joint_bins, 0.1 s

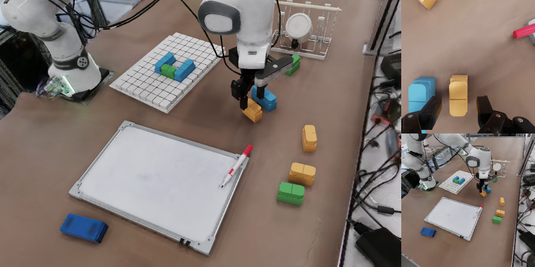R joints 3 35 2 -98 -3 133 37, 674 51 71, 0 -1 -100, -49 -87 1, 48. Camera 878 -592 740, -35 54 -77, 90 42 -11

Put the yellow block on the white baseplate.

128 128 128 128 128 128 128 193
